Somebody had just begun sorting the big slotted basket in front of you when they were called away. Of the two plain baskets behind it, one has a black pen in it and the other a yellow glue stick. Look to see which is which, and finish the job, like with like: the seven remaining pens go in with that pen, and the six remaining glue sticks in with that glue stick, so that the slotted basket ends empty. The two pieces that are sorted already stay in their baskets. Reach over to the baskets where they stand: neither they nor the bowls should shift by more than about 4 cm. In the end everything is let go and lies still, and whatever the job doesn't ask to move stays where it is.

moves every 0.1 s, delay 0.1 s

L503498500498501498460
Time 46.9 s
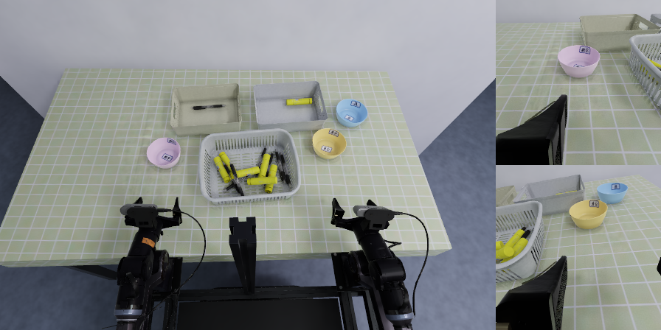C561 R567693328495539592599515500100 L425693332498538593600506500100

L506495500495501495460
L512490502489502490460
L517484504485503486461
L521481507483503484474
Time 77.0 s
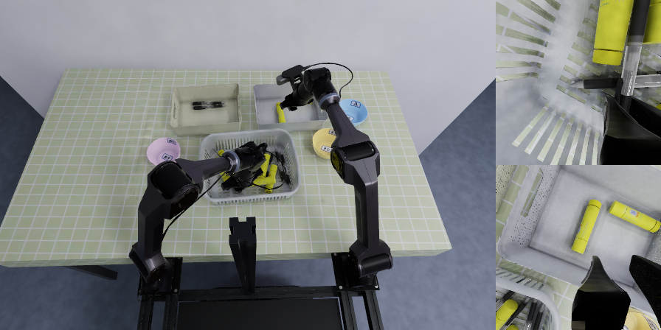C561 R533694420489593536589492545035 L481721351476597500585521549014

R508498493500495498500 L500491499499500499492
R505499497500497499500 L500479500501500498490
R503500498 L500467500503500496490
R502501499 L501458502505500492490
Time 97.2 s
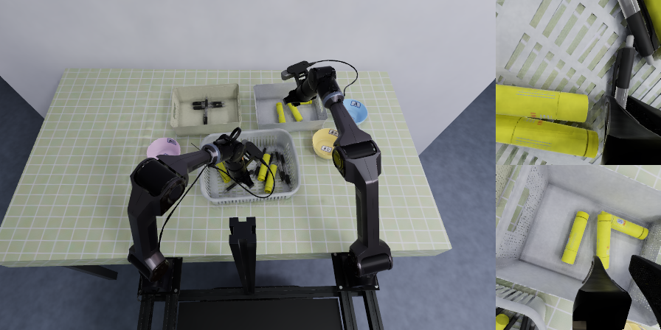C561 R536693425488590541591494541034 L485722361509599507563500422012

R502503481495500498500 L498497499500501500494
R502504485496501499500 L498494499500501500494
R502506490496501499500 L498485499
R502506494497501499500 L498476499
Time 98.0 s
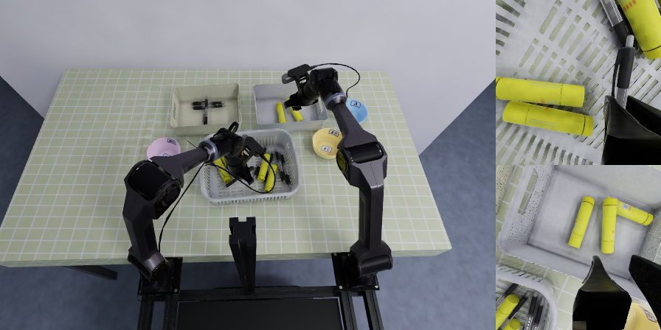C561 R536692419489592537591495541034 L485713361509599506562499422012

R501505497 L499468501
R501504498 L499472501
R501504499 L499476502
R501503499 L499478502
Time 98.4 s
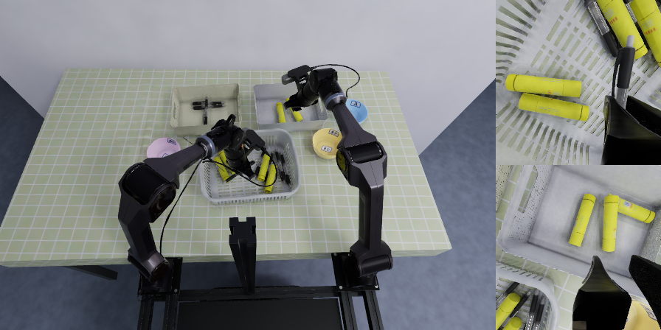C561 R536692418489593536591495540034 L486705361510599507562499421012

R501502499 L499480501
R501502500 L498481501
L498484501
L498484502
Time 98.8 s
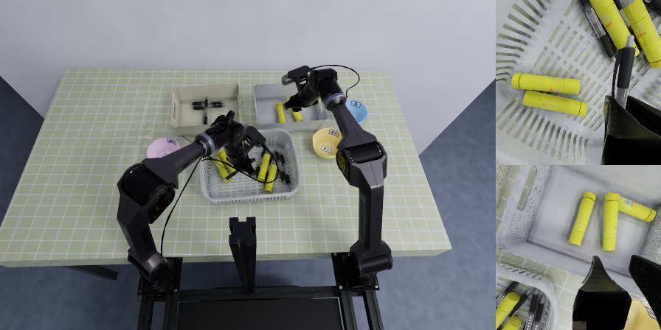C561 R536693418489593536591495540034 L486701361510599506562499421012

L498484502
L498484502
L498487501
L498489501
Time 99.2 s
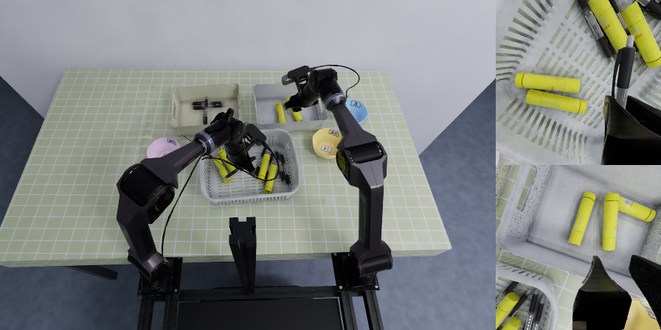C561 R536693418489593536591495540034 L486699361510599506562499421012

L497491501
L497491501
L498491502
L498491502
L498492501
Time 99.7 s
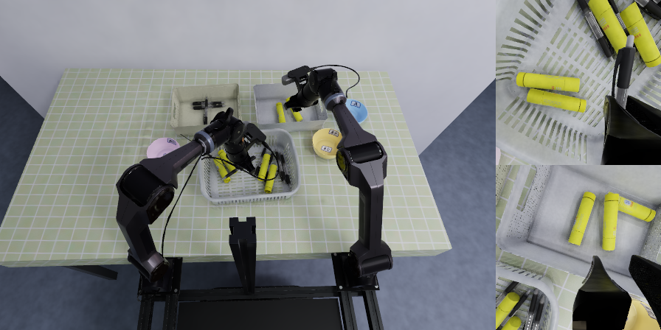C561 R536693418489593536591495540034 L486698361510599507562499421012

L498495501
L499498500
hold
hold
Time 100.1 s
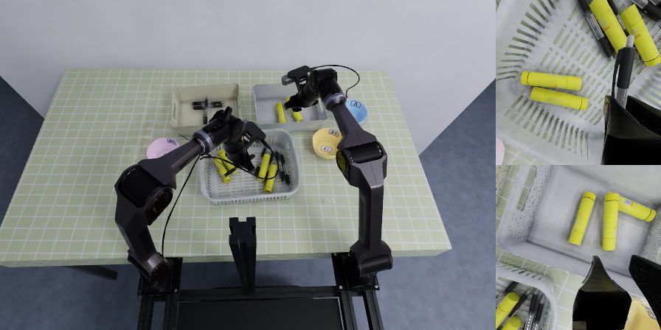C561 R536693418489593536591495540034 L486696362509599508561500421012

hold
L499495503501497500490
L498490506501494499490
L493487518502489496490
L488487529502485495490
L483492538502482494490
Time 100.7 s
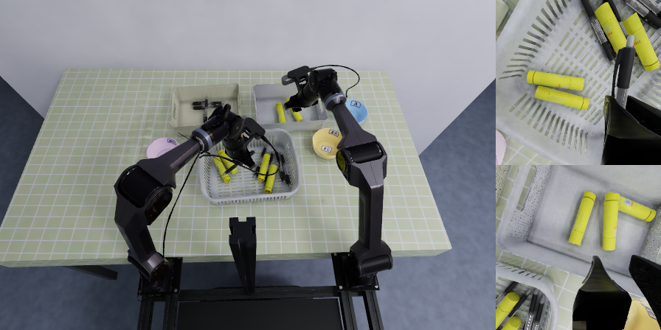C561 R536693418489593536591495540034 L485693365510599510566501425012

L484497540501481492490
R495500496 L485504540500481492490
R491500491 L486506541501481491490
R481501482499500501500 L487505543501481491490
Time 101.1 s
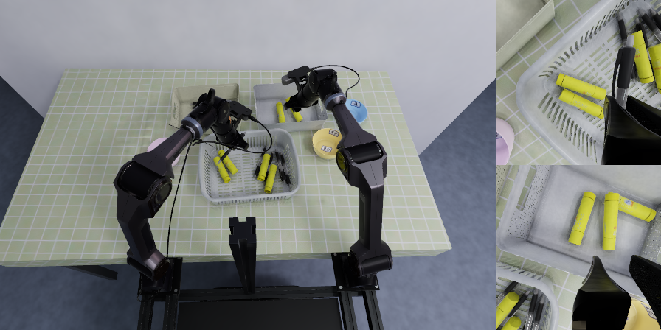C561 R536693417489593535591495540034 L479691377514598515580498440012

R473499476500499502500 L487504544502481490490
R468497473501499503500 L487504544501481490490
R467496472501500503500 L487504544501481489490
R467497471501500503500 L487504544501481489490
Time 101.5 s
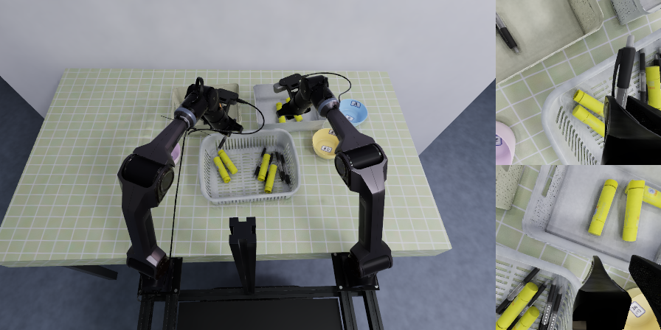C561 R528695409488594532591497542034 L474691391519596520590491458012

R468497471500501503500 L487504545501481489490
R468497471500500503500 L487504545501481489490
R468497472500500503500 L486504544500481488490
R468498471501500503500 L485504543500482488490
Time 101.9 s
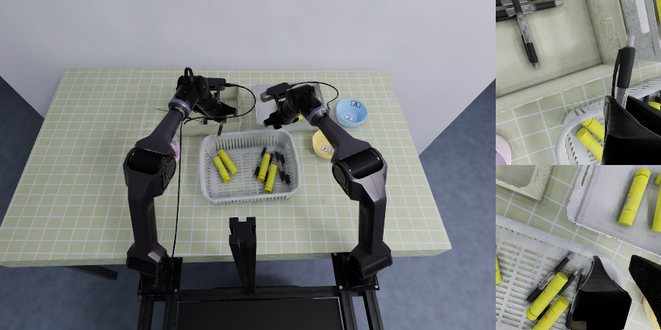C561 R517695399486594531591499542034 L470691405524594525596481477012

R468498471501501503500 L485504542500482488490
R468498471501501503500 L485504541501482487490
R469498471500501503500 L485505541502482486490
R469498471500500503500 L485507541503483485490
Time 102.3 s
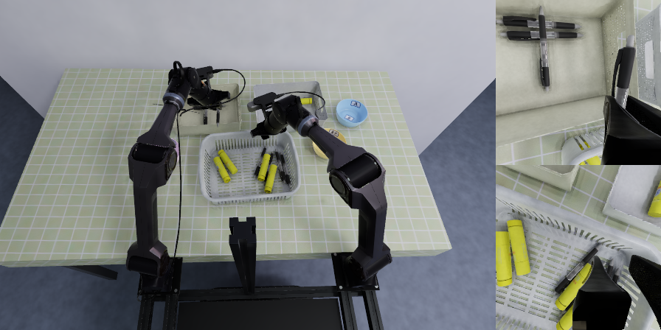C561 R506695390485594530591501542034 L465692419530590532595470497012

R469499471500500503500 L485509543504483485490
R469499471500500503500 L486517540503483485490
R469499471500501503500 L488525536501483485490
R469499470500501503500 L491535526499485488490
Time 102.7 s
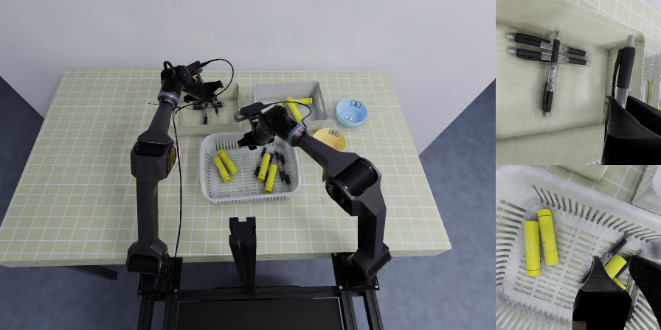C561 R496696380483594528590503543034 L461695430536585540589457513012

R469499470500500503500 L495541518497488490490
R469500470500500503500 L497541511496492494490
R469502471500500504500 L498542506494496497490
R470506472499501504500 L498537503495498499490
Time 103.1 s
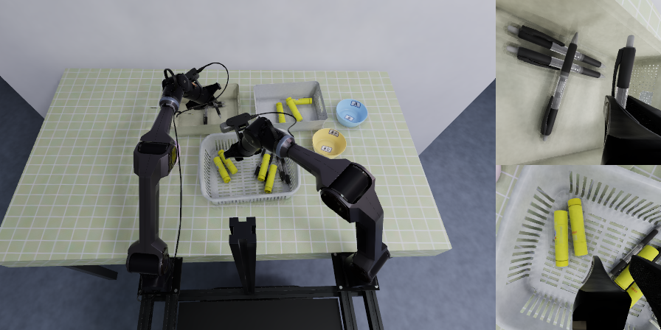C561 R486696370482594527590505543034 L460707435538583541583450525012

R472510475499501503500 L498530502497499499490
R480509482 L498518502
R485514488 L498512503
R488516491500500501500 L498511503
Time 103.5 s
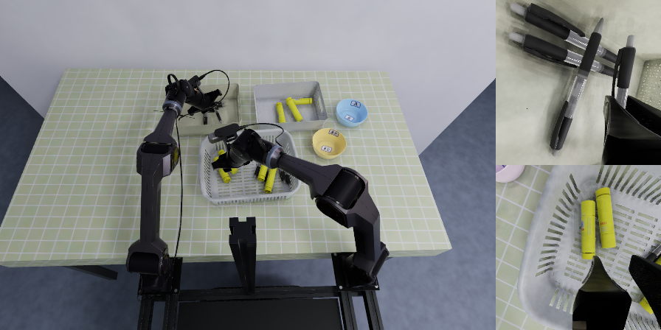C561 R477698363480594527590508542034 L459714435538585537583451527012

R489516493 L498512502
R492514493 L498512502
R494513496 L498510502
R496512497 L498509502
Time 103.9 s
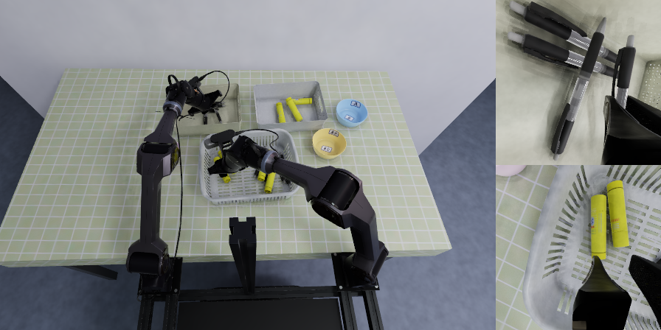C561 R474702361479594526590508542034 L459715435538585538583451527012

R497512498500500501500 L498508502
R497512498 L498507502
R497510498 L498506501
R497510498 L498504501
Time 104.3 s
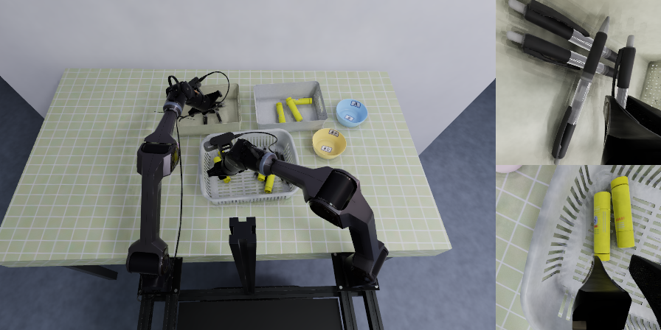C561 R473705360479594527590508542034 L459717436538584538582451527012

R498510498 L499502500
R499508498
R499506499
R499504499
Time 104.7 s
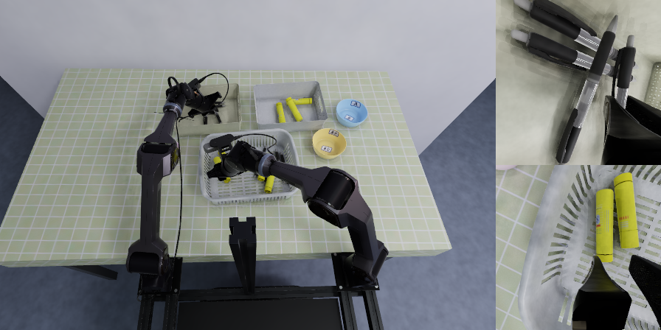C561 R473707360479594526590509542034 L459718436538584538582450528012

R499503499
R499503499
R499503499
R500503499
R500502499
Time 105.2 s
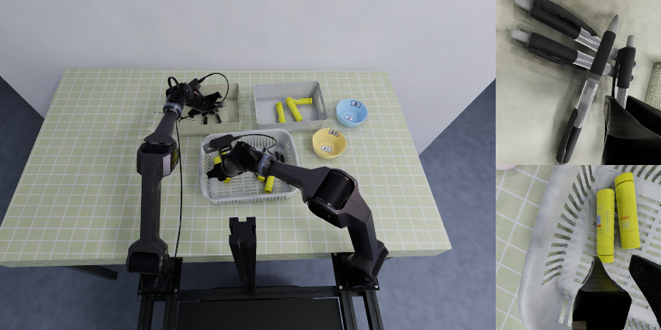C561 R473707360478594527590509542034 L459718435538584538582450528012

hold
hold
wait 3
R500505501 L500499501500500500514
R499511501 L500499500500500500511
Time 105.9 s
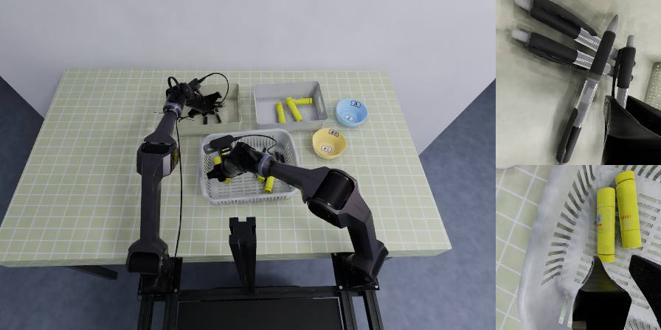C561 R473707360478594527590509542034 L459718435538584538582450528013

R498519503 L500499500500500500508
R497525505
R496525505499500499500 L499494500
R496523506 L498488499
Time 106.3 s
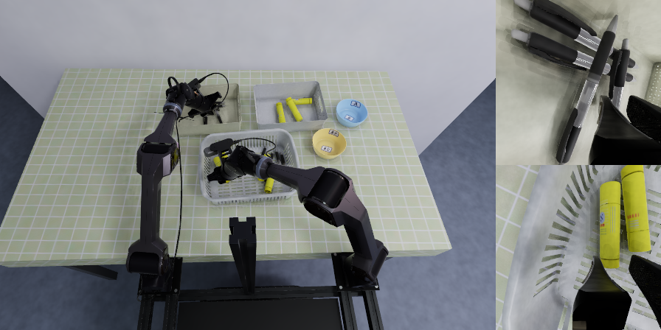C561 R472714361479594526590509542034 L459718436538584538582450528023

R496517506 L496478496501504505500
R495511506 L494472493502509510500
R495505506 L492469490504513515500
R496502506 L491470488504515518500
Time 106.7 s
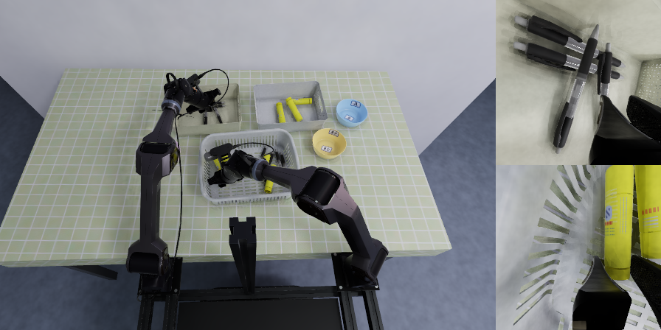C561 R472721361480595525590508542034 L458711435536585538586454523023

R498502505 L489473485504517519500
R499502504 L490475482503518519500
R499501504500500500479 L489478479502518519500
R499501503500500500479 L488483477501518519500
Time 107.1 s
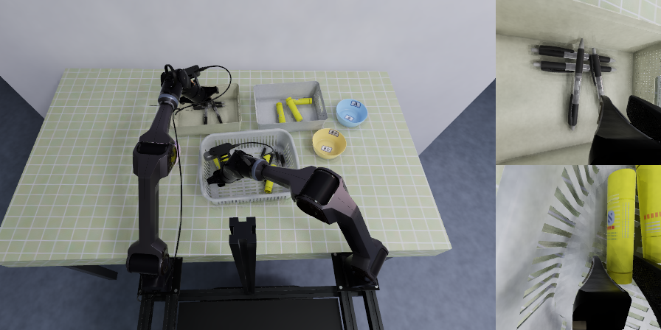C561 R471721362479594526590508543030 L454701432526588538595470504023

R500500502500500500489 L486489474500518520500
R501499501500500500491 L486491473499518520500
R501496501500500500491 L486494473499517518500
R501493501500500500490 L486496475499515516500
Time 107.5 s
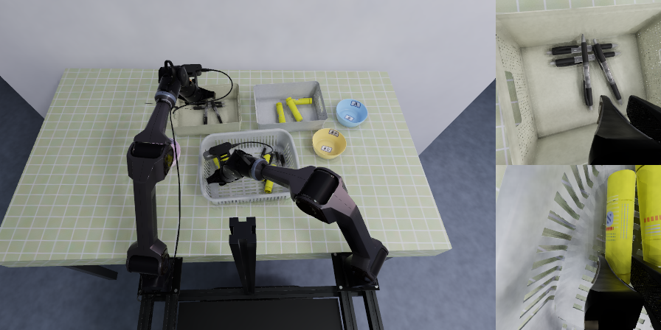C561 R471721362479594526590509542024 L450695425516592537598489484023

R501484501 L488499479499513514500
R501475501 L490500484499511512500
R501463501499500500490 L494501489500508508500
R501454501498500500490 L496502493500505506500
